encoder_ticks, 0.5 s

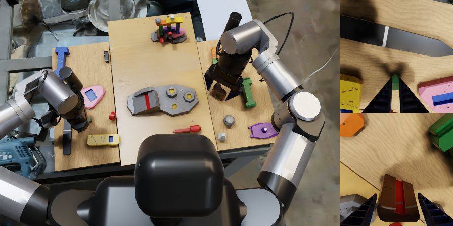R joints -85 -51 62 -64 -98 97 -25, 426 -196 32, -15 10 -98, -53 -85 -1, 71. L joints -76 88 -72 -114 97 74 -64, 335 275 15, 0 -2 -100, 95 30 0, 14. Camera -9 -1 1063, 33 -2 -94, -2 -100 1
1082,1465,2750,1322,931,3150,1763,71,1178,3045,1234,746,3147,2885,1315,14

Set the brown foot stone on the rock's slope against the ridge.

1073,1461,2778,1324,916,3137,1760,48,1178,3045,1234,746,3147,2885,1315,0
